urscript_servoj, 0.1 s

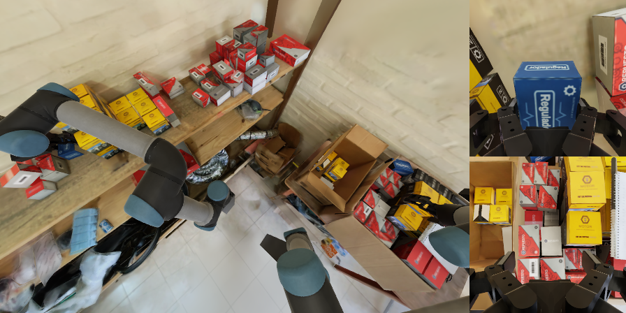R joints -213 -111 99 -96 -82 -23, 427 -376 459, 34 -5 -94, -14 -99 0, 85. L joints -71 -74 58 -83 -100 223, -292 870 481, 11 22 -97, -90 43 0, 60. Camera -56 142 1049, 30 25 -92, 65 -76 1
servoj([-3.7109, -1.9439, 1.7284, -1.6747, -1.4285, -0.4035]) # right
rq_move(0) # right
servoj([-1.2405, -1.3000, 1.0068, -1.4543, -1.7421, 3.9007]) # left
rq_move(74) # left

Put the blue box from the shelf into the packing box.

servoj([-1.2184, -1.3289, 0.9839, -1.4202, -1.7204, 3.7832]) # left
rq_move(73) # left
